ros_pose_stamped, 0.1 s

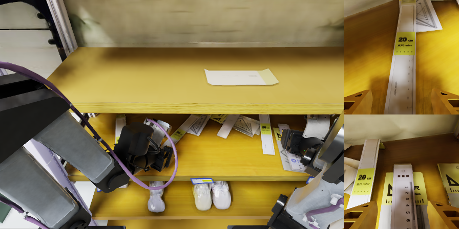R 276 -375 67, 89 -16 -43, -18 -98 -1, 45. L 263 41 35, 76 -42 -50, -51 -86 -4, 54. Camera -155 6 526, 76 1 -65, 0 -100 -1
right_pose: {position: {x: 0.2756, y: -0.3754, z: 0.0669}, orientation: {x: 0.842, y: -0.081, z: 0.531, w: 0.043}}
right_gripper: {position: 0.0452}
left_pose: {position: {x: 0.2631, y: 0.0410, z: 0.0346}, orientation: {x: 0.833, y: -0.236, z: 0.486, w: 0.115}}
left_gripper: {position: 0.0535}

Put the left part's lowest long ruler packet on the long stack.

right_pose: {position: {x: 0.2754, y: -0.3753, z: 0.0668}, orientation: {x: 0.842, y: -0.081, z: 0.531, w: 0.043}}
right_gripper: {position: 0.0455}
left_pose: {position: {x: 0.2770, y: 0.0273, z: 0.0388}, orientation: {x: 0.827, y: -0.260, z: 0.477, w: 0.140}}
left_gripper: {position: 0.0538}
